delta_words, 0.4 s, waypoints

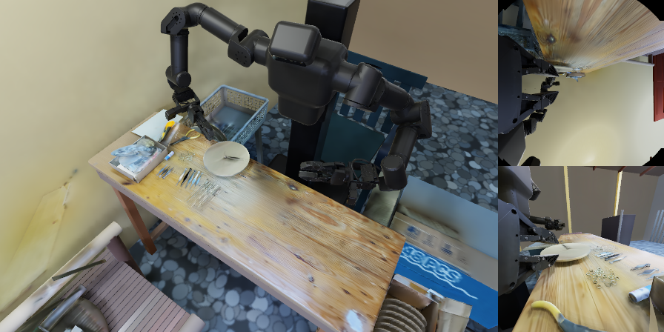R -173 965 1024, 56 33 -76, -20 94 27, 29. L 201 895 764, -99 -1 12, 1 -100 0, 40. Camera 1343, 0 75 66, 100 0 0

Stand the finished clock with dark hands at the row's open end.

R down 33 away 1 tipaway 0 open 1 L right 0 tipaway 0 open 1
